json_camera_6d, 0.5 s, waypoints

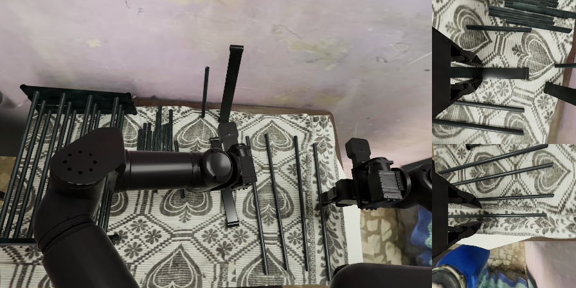R 337 170 825, -12 39 91, 99 9 9, 37. L 26 110 873, -14 27 95, 98 -13 18, 35. Camera 853, 12 -39 -91
{"right": {"position": [0.337, 0.170, 0.825], "rotation": [0.043, -0.915, 0.400, 0.992, 0.087, 0.092], "gripper": 0.037}, "left": {"position": [0.026, 0.110, 0.873], "rotation": [-0.173, -0.954, 0.245, 0.975, -0.132, 0.177], "gripper": 0.035}}

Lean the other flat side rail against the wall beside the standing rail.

{"right": {"position": [0.337, 0.170, 0.825], "rotation": [0.043, -0.915, 0.400, 0.992, 0.087, 0.091], "gripper": 0.038}, "left": {"position": [0.030, 0.095, 0.840], "rotation": [-0.171, -0.956, 0.239, 0.976, -0.131, 0.175], "gripper": 0.000}}
